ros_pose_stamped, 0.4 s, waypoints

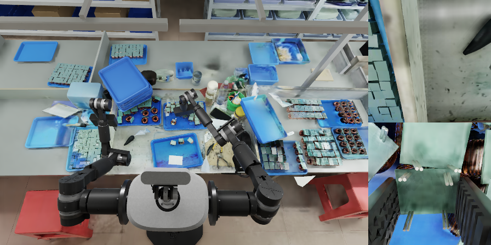R 658 -71 49, 17 -8 -98, 21 -97 12, 34. L 483 427 167, -3 -1 -100, -3 -100 1, 80. Camera -107 -45 1378, 47 -1 -88, 1 -100 2
right_pose: {position: {x: 0.6579, y: -0.0708, z: 0.0486}, orientation: {x: 0.990, y: 0.109, z: 0.079, w: 0.051}}
right_gripper: {position: 0.0336}
left_pose: {position: {x: 0.4827, y: 0.4265, z: 0.1673}, orientation: {x: 1.000, y: -0.015, z: -0.015, w: 0.003}}
left_gripper: {position: 0.0800}

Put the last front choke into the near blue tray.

right_pose: {position: {x: 0.6558, y: -0.0699, z: 0.0576}, orientation: {x: 0.990, y: 0.109, z: 0.080, w: 0.051}}
right_gripper: {position: 0.0284}
left_pose: {position: {x: 0.4827, y: 0.4267, z: 0.1673}, orientation: {x: 1.000, y: -0.015, z: -0.015, w: 0.003}}
